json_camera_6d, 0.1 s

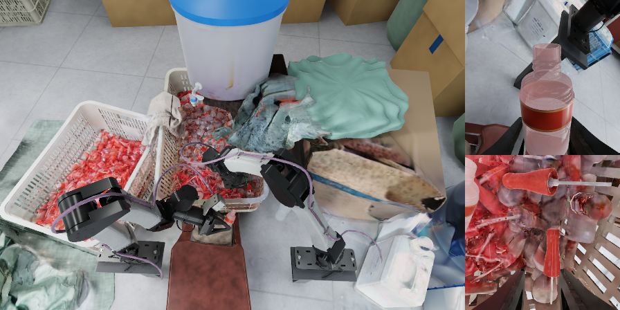R 37 106 1074, 31 30 90, 91 -36 -19, 25. L -22 232 898, 89 34 30, 16 39 -91, 29. Camera 1324, 2 -50 -86
{"right": {"position": [0.037, 0.106, 1.074], "rotation": [-0.268, -0.881, 0.389, 0.911, -0.363, -0.194], "gripper": 0.025}, "left": {"position": [-0.022, 0.232, 0.898], "rotation": [0.426, -0.856, -0.292, 0.158, 0.388, -0.908], "gripper": 0.029}}

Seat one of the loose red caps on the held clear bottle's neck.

{"right": {"position": [0.048, 0.110, 1.077], "rotation": [-0.274, -0.871, 0.408, 0.890, -0.390, -0.237], "gripper": 0.025}, "left": {"position": [-0.022, 0.232, 0.899], "rotation": [0.426, -0.856, -0.292, 0.159, 0.388, -0.908], "gripper": 0.000}}
